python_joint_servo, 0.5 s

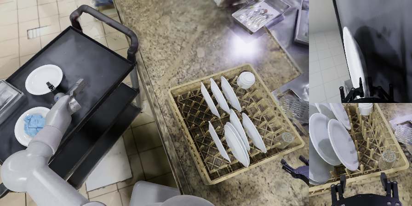R joints -28 41 59 -119 17 56 68, 357 -425 216, 75 33 -58, 39 -92 -1, 71. L joints -73 64 106 -59 -37 41 15, 511 728 81, 49 76 -42, -27 -33 -91, 9. Camera 121 80 1026, 41 9 -91, 22 -98 0
right.servo_j([-0.482, 0.717, 1.022, -2.076, 0.303, 0.975, 1.192])
right.gripper.move(0.071)
left.servo_j([-1.271, 1.116, 1.847, -1.036, -0.653, 0.716, 0.260])
left.gripper.move(0.009)

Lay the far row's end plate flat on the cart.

left.servo_j([-1.251, 1.101, 1.842, -1.013, -0.665, 0.699, 0.271])
left.gripper.move(0.000)
